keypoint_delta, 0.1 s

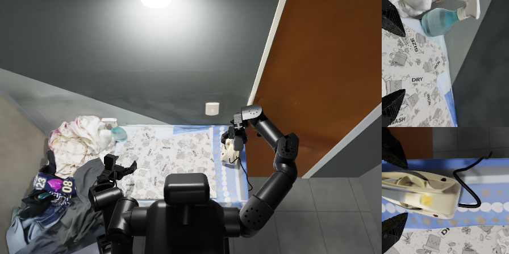R 225 1249 625, 0 100 0, -100 0 5, 84. L -369 1201 525, 22 56 80, 96 1 -27, 95. Camera 1332, -1 86 51, 100 2 0

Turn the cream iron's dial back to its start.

R499507499495501506504501491
